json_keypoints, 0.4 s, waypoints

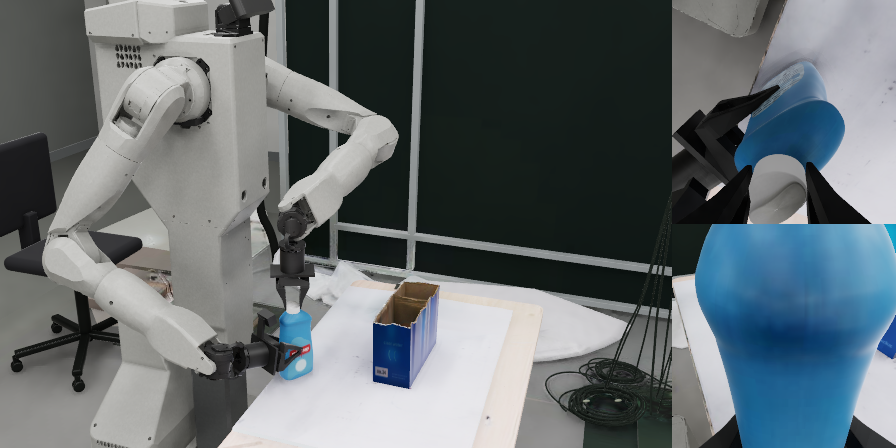R 333 -209 75, 49 85 -18, 87 -50 1, 42. L 332 -201 187, -1 0 -100, 90 43 0, 31. Camera 986 -1642 965, -33 88 -34, 94 35 0
{"right": {"points": [274.2, -311.7, 96.3, 306.2, -194.1, 74.5, 359.8, -224.7, 75.2]}, "left": {"points": [332.6, -201.7, 307.4, 354.9, -190.4, 187.2, 308.7, -212.2, 187.5]}}

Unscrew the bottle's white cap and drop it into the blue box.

{"right": {"points": [272.4, -312.0, 95.6, 308.6, -196.7, 73.8, 353.5, -222.3, 74.4]}, "left": {"points": [333.3, -201.3, 308.2, 346.6, -186.7, 188.0, 317.7, -215.8, 188.3]}}
